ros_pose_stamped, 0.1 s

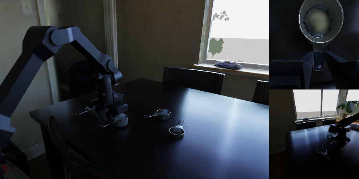R 416 85 38, 0 -12 -99, 0 -99 12, 22. Camera -13 -424 405, 72 62 -32, 65 -76 0
pose: {position: {x: 0.4163, y: 0.0852, z: 0.0381}, orientation: {x: 0.998, y: 0.002, z: -0.001, w: 0.061}}
gripper: {position: 0.0220}

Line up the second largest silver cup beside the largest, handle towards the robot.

pose: {position: {x: 0.4165, y: 0.0853, z: 0.0328}, orientation: {x: 0.998, y: 0.003, z: 0.000, w: 0.060}}
gripper: {position: 0.0128}
